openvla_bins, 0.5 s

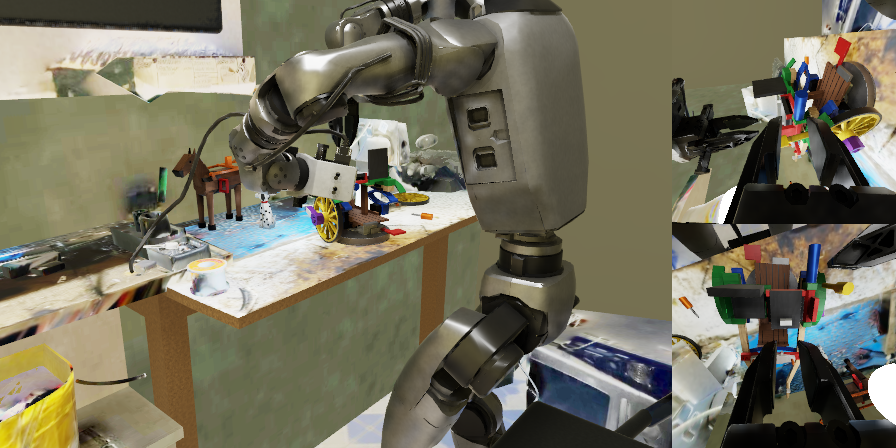R 14 -144 941, 1 98 20, -85 12 -52, 19. L 4 -70 867, 59 1 80, -18 98 12, 23. Camera 302, 0 -96 -29

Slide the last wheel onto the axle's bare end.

128 128 128 128 128 128 61 124 128 123 130 127 130 75
